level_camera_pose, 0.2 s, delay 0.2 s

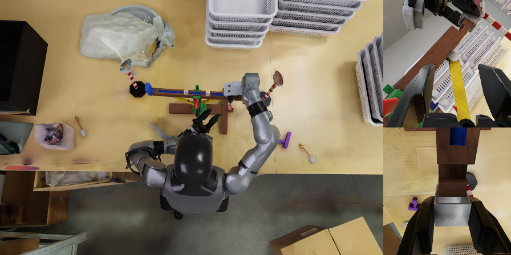R 213 1101 361, 8 100 0, 8 -1 100, 30. L 88 1145 309, 68 -38 62, 62 76 -21, 46. Camera 1340, 0 98 22, 100 0 0
R553775340508600500508499600030 L522786327568462562562576479046

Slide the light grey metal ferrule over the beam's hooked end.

R552775341508600501509498600000 L522786327568462562562576479047
